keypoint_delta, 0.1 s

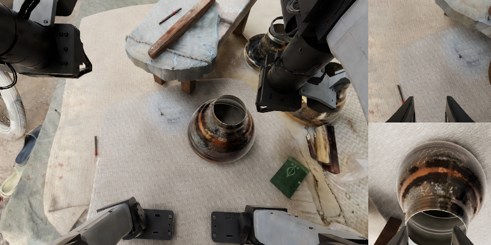R 166 344 218, 0 99 14, -24 13 -96, 37. L -199 244 236, 2 87 48, 100 1 -7, 28. Camera 579, -3 90 44, 100 3 0

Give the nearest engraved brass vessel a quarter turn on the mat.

R513509506499510475503495464 L500500500500500499500500500
